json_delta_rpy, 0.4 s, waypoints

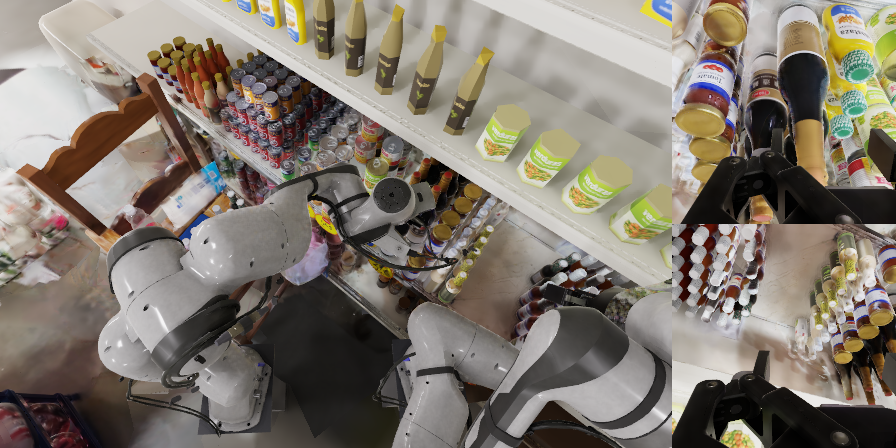R 39 -431 664, 42 -22 -88, 37 93 -5, 89. L 365 -191 411, 38 -23 -89, 55 83 2, 70. Camera -127 13 1275, 48 -3 -88, -4 -100 1

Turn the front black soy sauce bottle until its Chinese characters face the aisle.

{"right": {"position": {"x": 0.0, "y": -0.2, "z": 0.0}, "rotation": {"roll": 0.0, "pitch": 0.1, "yaw": 0.0}}, "left": {"position": {"x": 7.0, "y": -24.5, "z": 16.6}, "rotation": {"roll": 0.6, "pitch": -0.9, "yaw": 16.0}}}
